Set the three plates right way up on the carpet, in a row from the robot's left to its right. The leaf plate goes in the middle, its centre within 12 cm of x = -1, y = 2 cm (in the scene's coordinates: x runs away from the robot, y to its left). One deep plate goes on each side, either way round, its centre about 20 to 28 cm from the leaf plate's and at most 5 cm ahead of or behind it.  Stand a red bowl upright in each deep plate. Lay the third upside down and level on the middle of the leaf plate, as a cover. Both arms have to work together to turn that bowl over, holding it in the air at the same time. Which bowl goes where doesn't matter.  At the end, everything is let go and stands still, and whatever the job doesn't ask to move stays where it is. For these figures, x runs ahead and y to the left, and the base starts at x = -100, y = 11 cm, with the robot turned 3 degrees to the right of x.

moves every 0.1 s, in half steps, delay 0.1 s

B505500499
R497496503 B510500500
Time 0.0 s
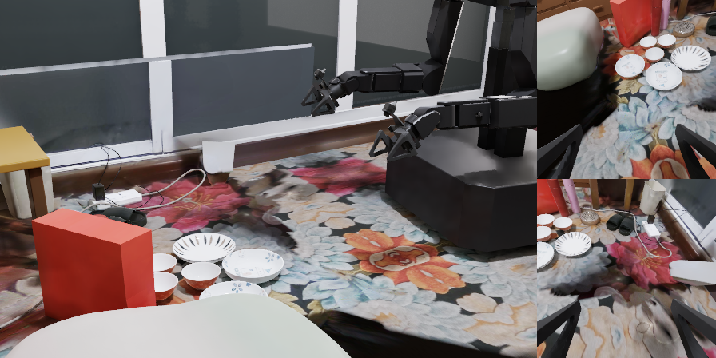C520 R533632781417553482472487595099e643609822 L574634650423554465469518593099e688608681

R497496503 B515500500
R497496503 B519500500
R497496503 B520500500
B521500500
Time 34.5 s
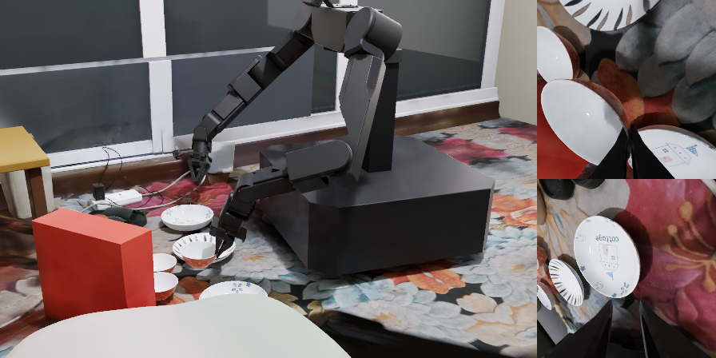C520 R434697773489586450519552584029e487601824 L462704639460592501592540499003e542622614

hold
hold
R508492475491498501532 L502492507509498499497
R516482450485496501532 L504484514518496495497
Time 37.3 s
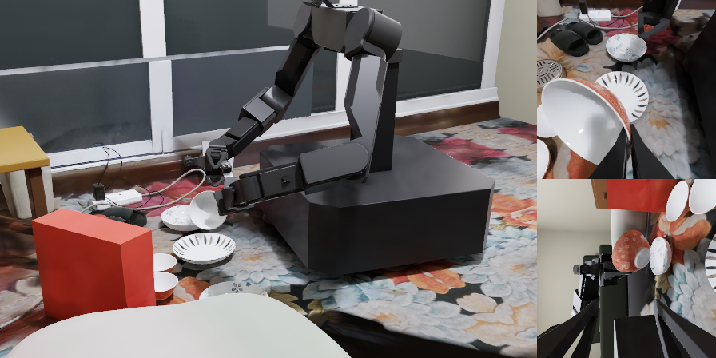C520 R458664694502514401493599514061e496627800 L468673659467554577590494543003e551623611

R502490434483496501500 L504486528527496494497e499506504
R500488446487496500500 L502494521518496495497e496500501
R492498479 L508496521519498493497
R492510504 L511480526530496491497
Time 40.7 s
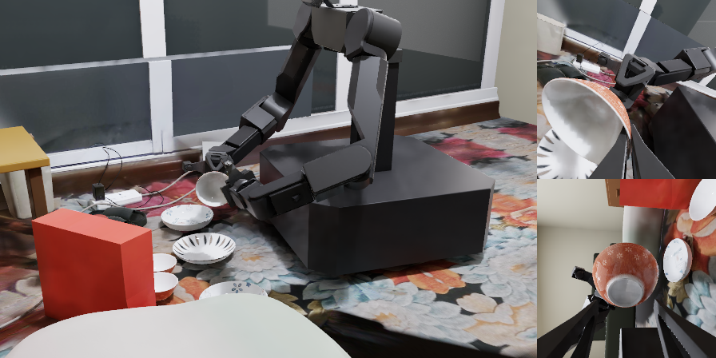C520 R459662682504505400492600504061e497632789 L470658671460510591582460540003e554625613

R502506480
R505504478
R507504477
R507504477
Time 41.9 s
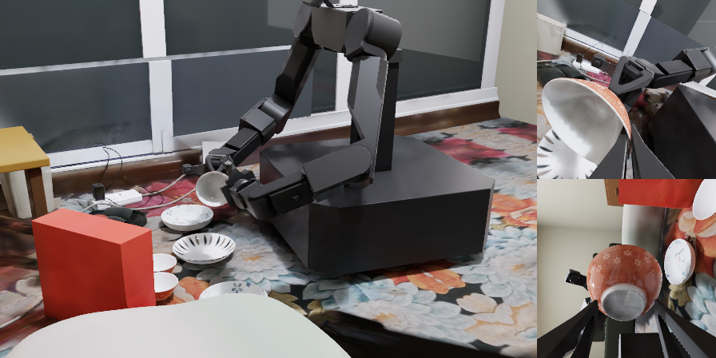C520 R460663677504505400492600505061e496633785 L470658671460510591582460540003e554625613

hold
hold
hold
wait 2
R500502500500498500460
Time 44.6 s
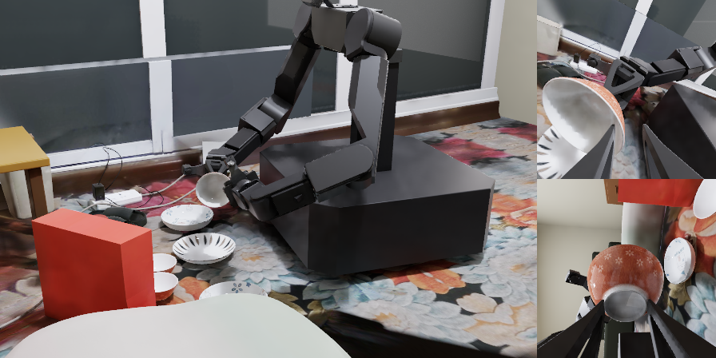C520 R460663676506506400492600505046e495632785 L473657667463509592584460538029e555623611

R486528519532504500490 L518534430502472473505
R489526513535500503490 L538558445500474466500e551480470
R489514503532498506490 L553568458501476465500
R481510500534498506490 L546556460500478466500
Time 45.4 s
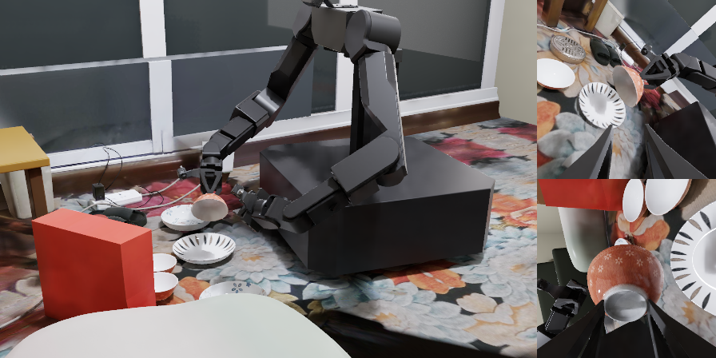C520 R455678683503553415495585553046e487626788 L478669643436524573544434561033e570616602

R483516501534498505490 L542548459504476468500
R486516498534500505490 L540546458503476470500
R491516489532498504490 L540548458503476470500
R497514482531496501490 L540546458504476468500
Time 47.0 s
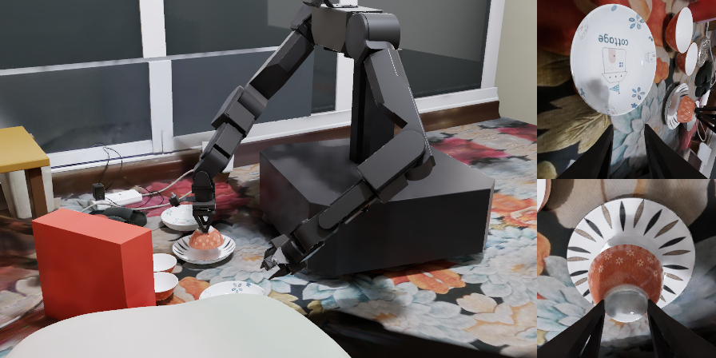C520 R451704686502600498495502600045e473613742 L498700607440575529441435547033e583611599

R484500512 L513522458501482484500
R486498510 L506512475501490492500
R487498506 L505512477501490492500
R489498507 L509516480501488490500
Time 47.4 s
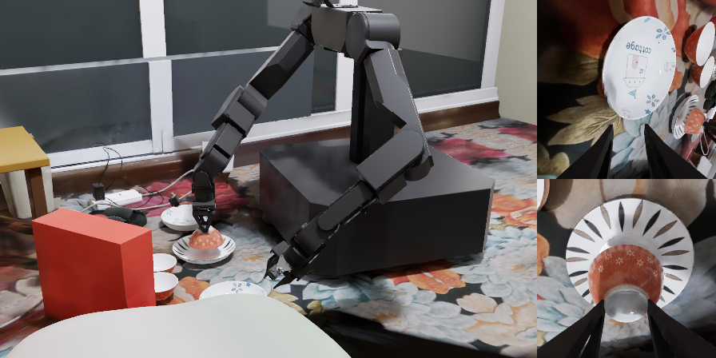C520 R450704686501600499496501600045e473613742 L500703601446580524431441542033e582611599

R493500502 L505514478501488492500
L504514487502490492500
L504514489502492492500
L501514490502492494500
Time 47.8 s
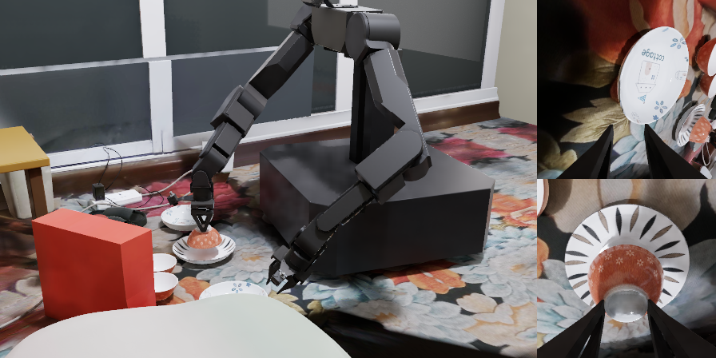C520 R449704687501600499496501600045e473613742 L502705597450584521425446537033e581611599

L504514489502492494500
L504514493504492495500
L501510498503494497500
L500506500
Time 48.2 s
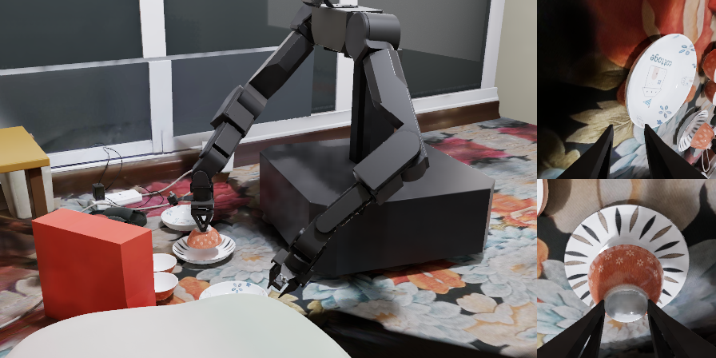C520 R449704687501600499496501600045e473613742 L503707595452586520422448534033e580611599

L497504503
L497504503
L497504503
L499504502
hold
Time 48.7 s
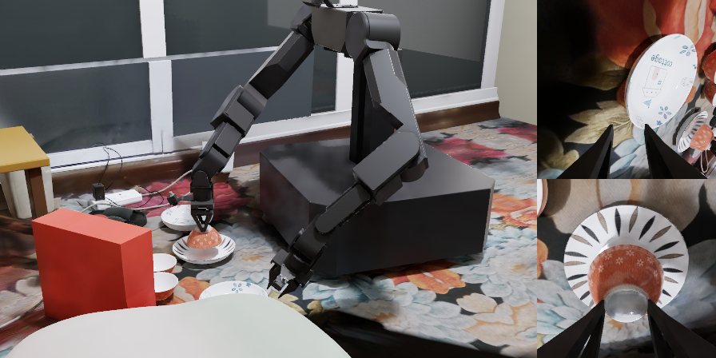C520 R449704687500600499496501600045e473613742 L503707596452585520421448533033e580612599

hold
hold
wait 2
R503524499 L488528505
R504548499502500501490 L476554509
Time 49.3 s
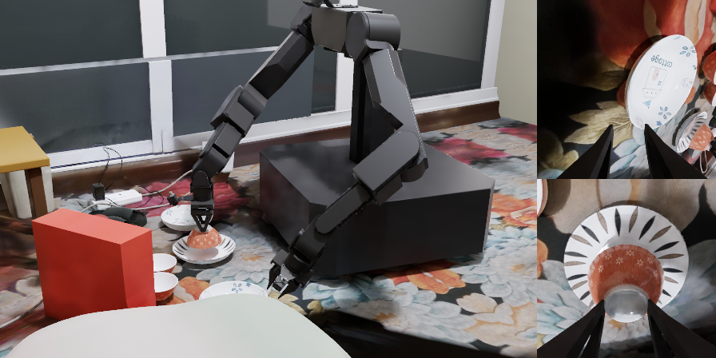C520 R448704687500600499495501600045e473613741 L502707595452585520421448532033e579613600

R511554506 L470568514
R521548500 L481568515
R522540505 L492556504
R516530509 L497542497497500495500
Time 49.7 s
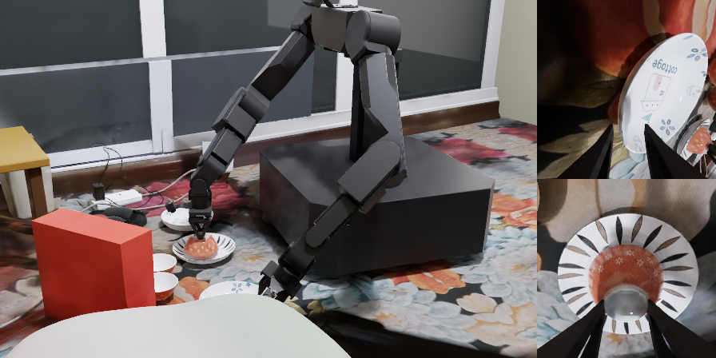C520 R447711687498600499495500600045e476613736 L495717598450584520422446531033e570619605

R513518504 L501526498
R515512499 L504518499
R517508493 L506512502497504497467
R519508492 L504508501497504497467
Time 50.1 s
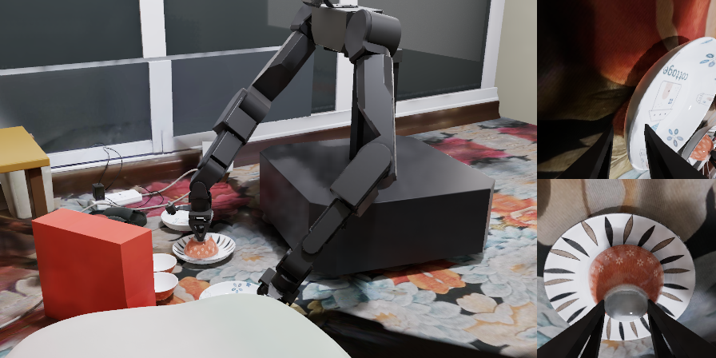C520 R446713689498600501496499600045e477614734 L495721598451585519421447530026e565621607

R518508491 L501504504498504499481
R517508493
R510506495
R504504499
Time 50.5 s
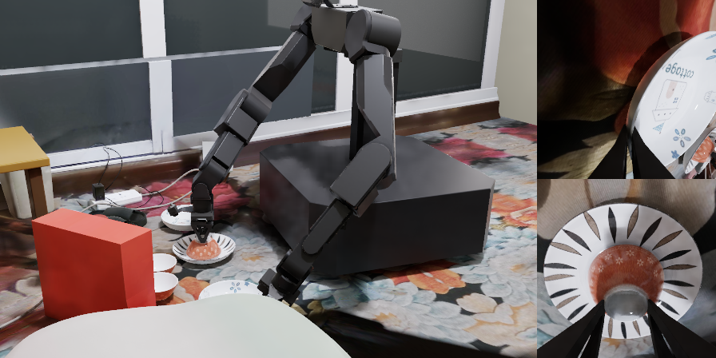C520 R448714688499600501496499600045e477614734 L495722598451585519421447531004e565621608

L499490502
L499478502
L501480504
L501474496
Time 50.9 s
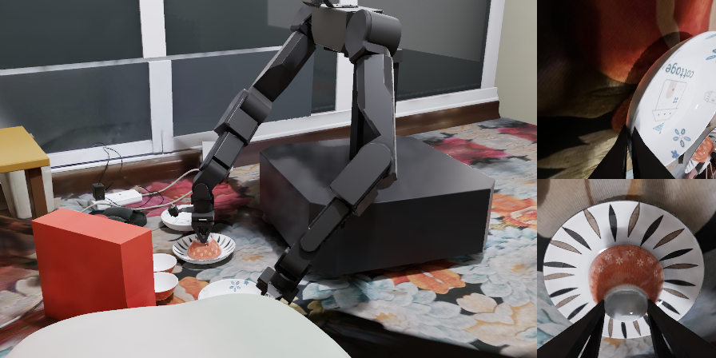C520 R449714688499600500496499600045e478614734 L494721599452586519420448532004e565621607

L505476491
L502474492
L500474494
L497474495
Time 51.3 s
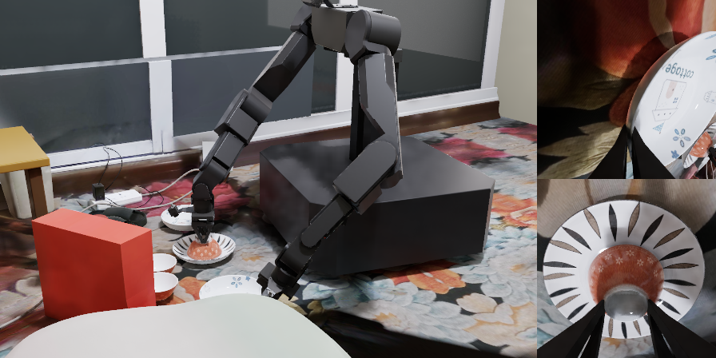C520 R449714688500600500496500600045e478614734 L495718599453586520420449533004e568619605

L498474493
L499472489
L500478487
L497484489
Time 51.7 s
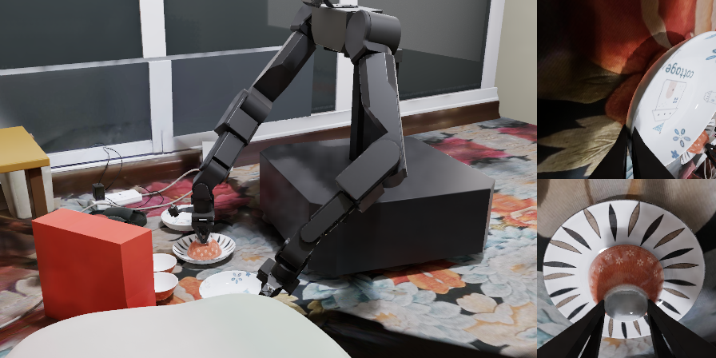C520 R449714688500600500496500600045e478614734 L495715600453586520421449533004e570618604

L499490489
L499490491
L499490491
L499490491
L499492489
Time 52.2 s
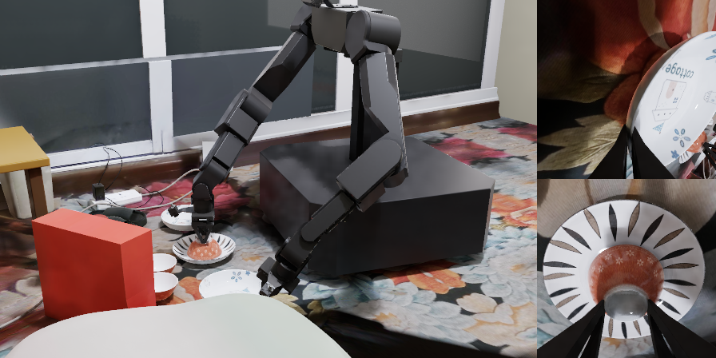C520 R449714688500600500496500600045e478614734 L495714600453586520421449533004e570618604

L499494491
L499498496
hold
hold
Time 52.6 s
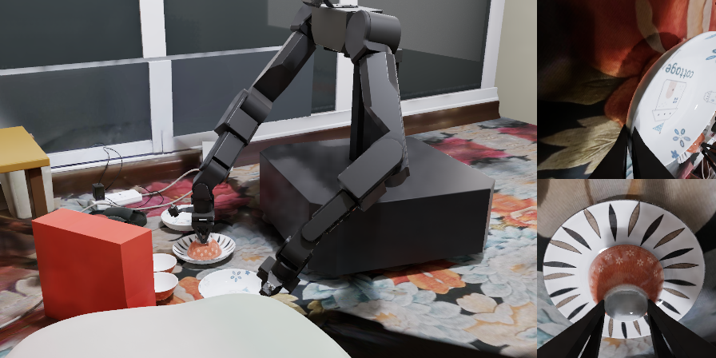C520 R449714688500600500496500600045e478614734 L495713598452585519421448533004e571617603

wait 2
R498502499500500500517 L496504520501506498497
R500502500500500500517 L490506539501510498497
R499502502500500500516 L481510565500516500497
R498500499 L480516584502520501497
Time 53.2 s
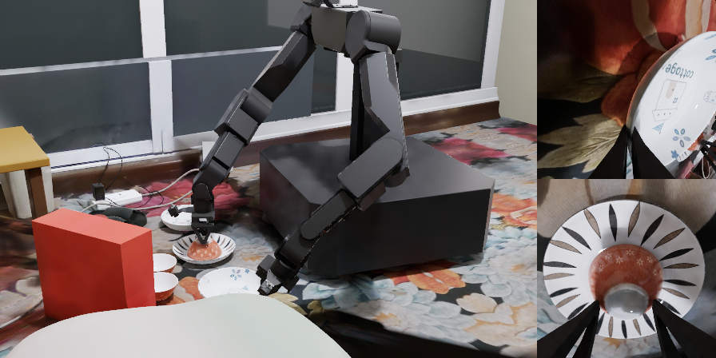C520 R449714688500600500496500600059e478614734 L494713600453586520422448535004e571618604

L483514572504516499497
R500488500 L480516576503516499497
R497476501 L477518572500518500497
R498476493 L476514564502514501497
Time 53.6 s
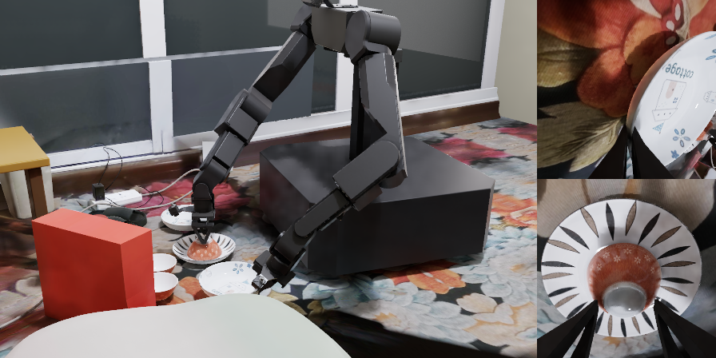C520 R449713688500600501497499600061e477614735 L493715611456586525425449542004e569620606

R495458496 L475518545501508503497
R497436495 L480524517
R491444489495496503500 L489524503
R489468482487508507473 L496526501
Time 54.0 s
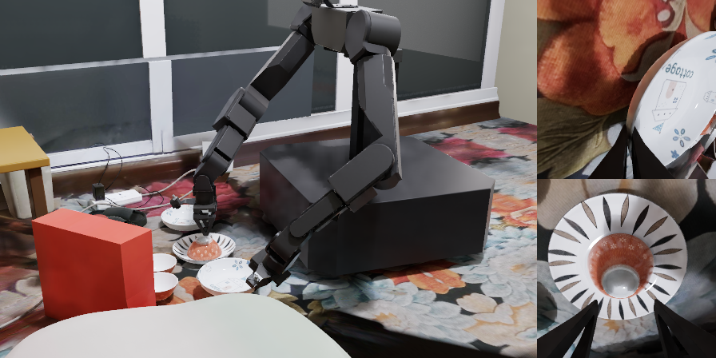C520 R450706689501600502498498600061e475615741 L490718618455585528428447544004e567622608

R500494485483522507473 L494522505
R514504488479530502484 L491518510
R521514498479530500500 L488514511
R516508495479530502500 L488510511
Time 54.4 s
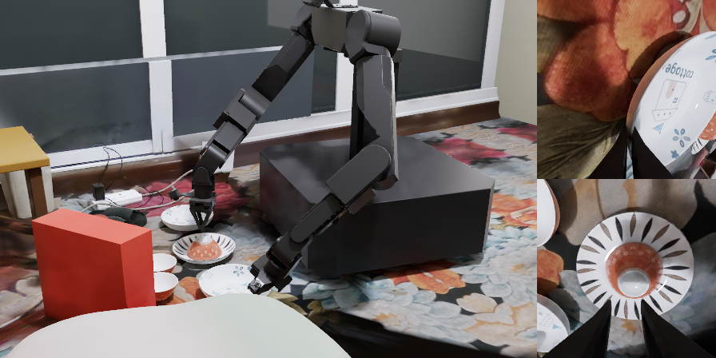C520 R448703686494599491512510599032e476618747 L491721617456585527427448544004e565623609

R511502491479530502500 L489506509
R512500487477530501500 L489504509500504500527
R512502489478530503500 L488504511500504500527
R513504492478530503500e543538528 L489506507498502499521
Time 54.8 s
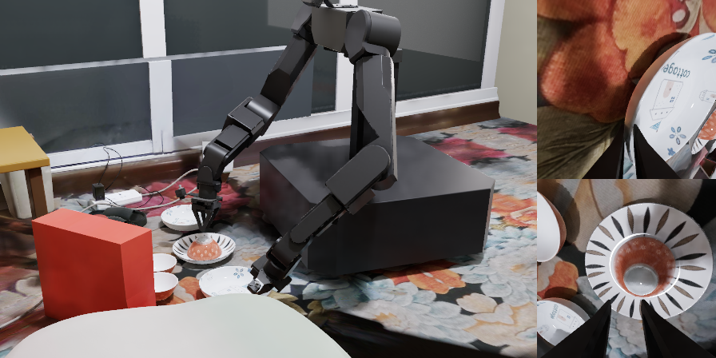C520 R450703684487597480532524592033e484626753 L490721617455585528428447544018e564623610

R514504490479530502500e545536525 L499510508
R505500491479528506500 L516498503
R506500489477530505500 L521482492
R514502490485516500500 L525456487
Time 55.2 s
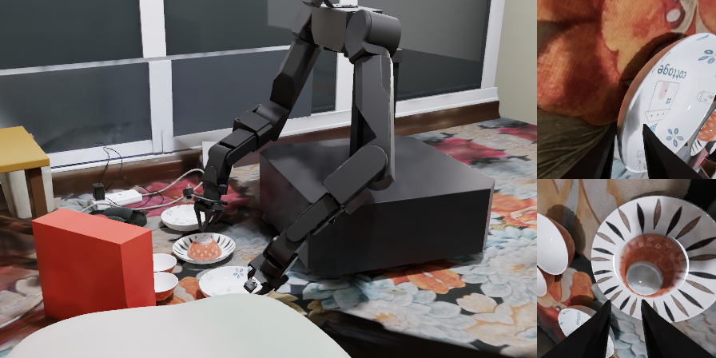C520 R450704684477593471550537578033e492633758 L489720618456585528427448545029e564623609

R515498486492504498500 L534444477
R503492484 L526428477e565470468
R498490485 L515420486e559470472
R500492485 L506430495
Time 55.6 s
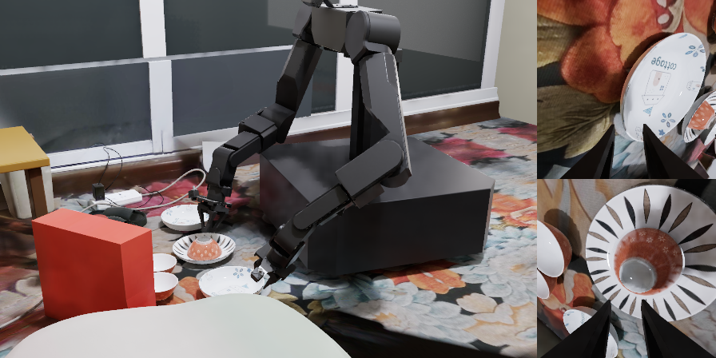C520 R452706685477592469554539575033e497636759 L494710616457586527427449545029e572619605

R500492485 L483456515500488500500
R499492489 L463478532501470496500
R497496495 L441482559504464501500
L432482577506466502500
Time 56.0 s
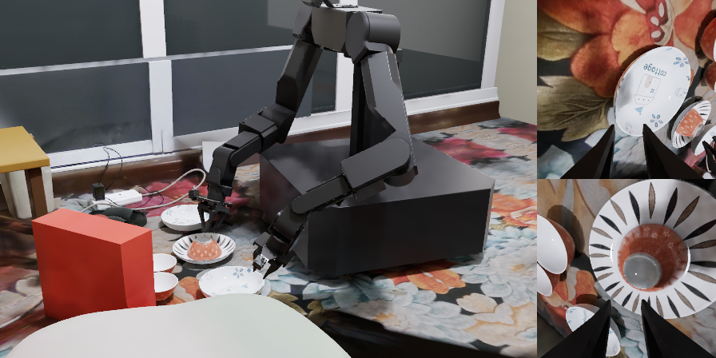C520 R452705683477592468554540574033e497636759 L492704616457589518419454536029e575619605

L435480567504466501500
Re488496505 L433478552502464501500e471560573
Re488496505 L434480548503462503500e470560581
R494502506 L436484549503460503500
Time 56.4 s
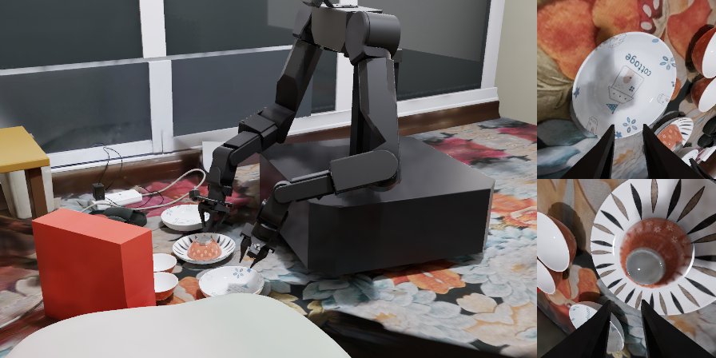C520 R453704681477591466555541573033e497635759 L482703628457590507411457514029e570629618

R499506510 L445492548504466499500
R504508508 L446494539504472501500
R505508506 L454500532504476501500
R503506503 L476506517503482499500
